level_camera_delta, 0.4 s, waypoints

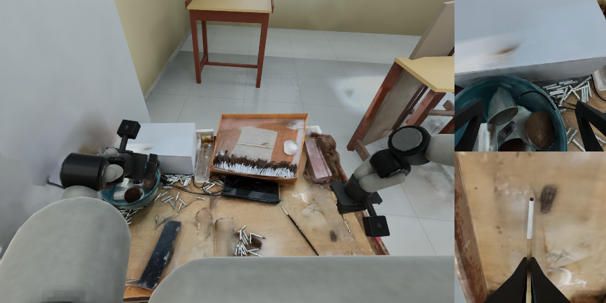R 316 548 302, 0 100 1, -100 0 -9, 3. L -238 492 419, 14 72 68, 98 0 -20, 88. Base. Camera 612, 1 73 69, 100 -1 0

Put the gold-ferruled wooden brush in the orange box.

R501496498500500500497 L500500500500500500502 B500500500
